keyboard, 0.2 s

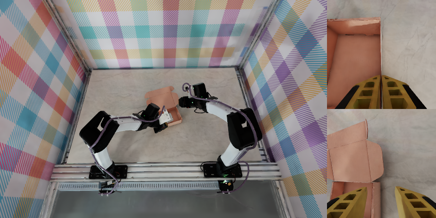R 113 868 554, -48 73 49, 88 36 32, 39. L 2 926 427, 63 75 21, 32 0 -95, 1. Camera 963, -1 86 50, 100 1 0

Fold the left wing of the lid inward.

R> d1 f1 w13 k3 q4 j5 x1 L> x1
